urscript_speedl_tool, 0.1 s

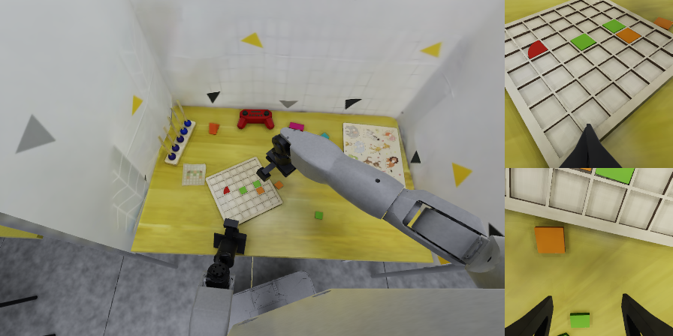R 101 833 404, 3 100 6, -65 -3 76, 57. L -64 864 202, 18 51 84, 98 1 -21, 0. Base. Head -17 64. Camera 886, -1 90 44, 100 1 0

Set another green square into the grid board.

speedl(in_tool([-0.124, -0.077, 0.057, 0.12, 0.09, -0.08]), a=5) # right
rq_move(92) # right
speedl(in_tool([0.000, 0.000, 0.000, 0.00, 0.00, 0.00]), a=5) # left
rq_move(255) # left
set_base([0.000, 0.000, 0.00])
set_head([0.00, 0.00])
